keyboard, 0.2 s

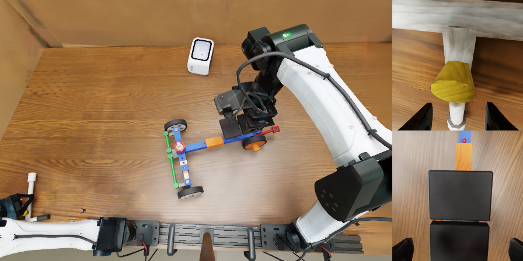R 106 534 258, -20 98 -9, -27 3 96, 79. L -606 718 61, 4 89 45, -97 14 -18, 41. Camera 748, -4 92 38, 100 5 0

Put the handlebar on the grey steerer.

L> f6 w2 x1
